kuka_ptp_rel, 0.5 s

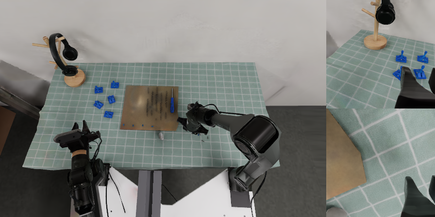R joints 44 102 -48 1 38 67, 205 -110 53, -1 -2 -100, -42 -91 2, 21. L joints 17 1 -1 1 21 0, 169 355 206, 90 31 -31, 32 -95 -2, 26. Camera -39 16 910, 38 1 -92, 3 -100 0

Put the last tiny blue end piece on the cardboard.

R: PTP_REL {A1 -2.98, A2 -2.86, A3 5.99, A4 0.33, A5 -2.97, A6 0.05}
R: GRIP(21.8)
L: GRIP(26.2)
